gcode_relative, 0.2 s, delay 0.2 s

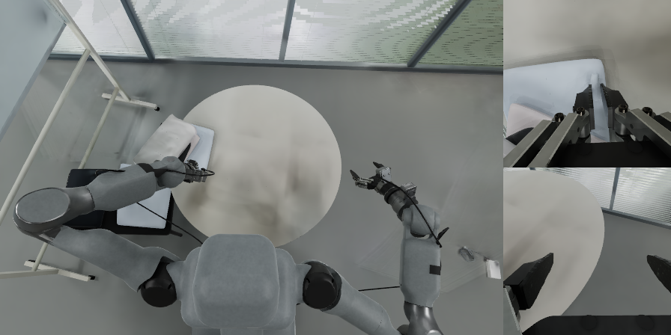R 415 -463 164, 76 30 -58, 37 -93 0, 100. L 419 210 42, 33 -8 -94, -92 21 -34, 10. Camera 64 -20 1186, 31 -1 -95, 2 -100 1

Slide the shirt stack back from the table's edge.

T2 G91 G1 X-4.0 Y-24.4 Z0.2 A0.2 B-0.1 C-5.2 S0.0
